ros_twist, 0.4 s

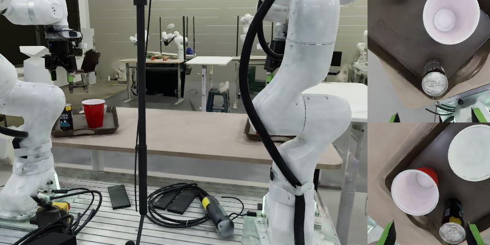R 486 -374 213, -12 11 -99, 70 -70 -16, 85. L 298 471 218, 1 0 -100, -26 -97 0, 85. Camera -883 -301 429, 94 21 -28, 22 -98 0

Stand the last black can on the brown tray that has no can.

finished: true
